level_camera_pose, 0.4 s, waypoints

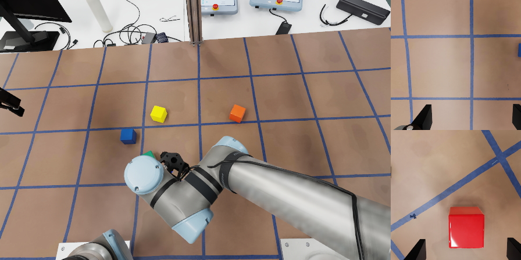R -131 726 100, 0 100 0, 86 0 -51, 88. L -541 478 279, -1 100 0, 100 1 3, 88. Camera 808, -5 91 42, 100 6 0
R467682275500600500586500449088 L365619320499600500600501503088

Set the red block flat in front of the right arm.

R468691275500600500586500449088
